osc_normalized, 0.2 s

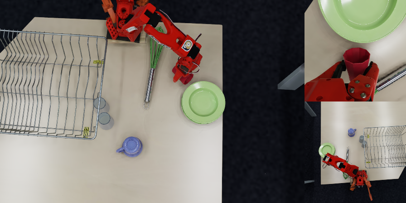R 101 191 37, 0 -1 -100, 77 -64 1, 38. Camera 468 140 1262, -22 -2 -98, -13 99 1

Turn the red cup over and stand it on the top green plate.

[-0.003, 0.004, -0.002, 0.022, -0.010, 0.000, 1.00]
